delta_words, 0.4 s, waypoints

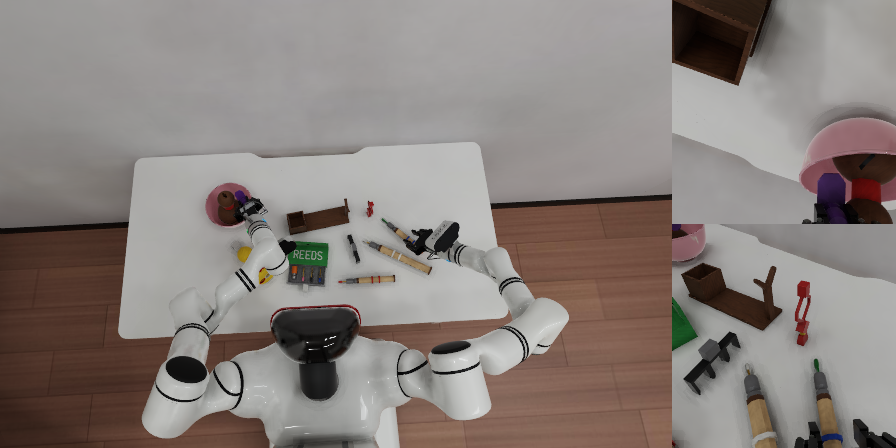R 236 1249 345, -51 74 44, 66 0 75, 34. L -276 1173 435, -38 63 68, -83 9 -55, 19. Camera 1300, 0 95 30, 100 0 0

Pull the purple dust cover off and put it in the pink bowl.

R left 3 down 5 away 4 close 1 L left 5 down 4 away 5 tipleft 1 close 19
